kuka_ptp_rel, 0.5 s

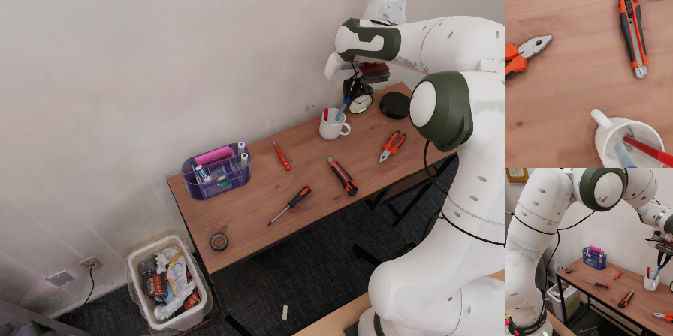R joints -39 30 13 -94 -2 122 -148, 602 -296 186, -6 8 -99, 24 97 7, 15. Camera 41 357 1031, 47 -25 -85, -47 -88 0

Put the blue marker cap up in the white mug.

PTP_REL {A1 -2.41, A2 3.36, A3 2.83, A4 -0.61, A5 -2.73, A6 3.51, A7 1.38}
GRIP(0.0)
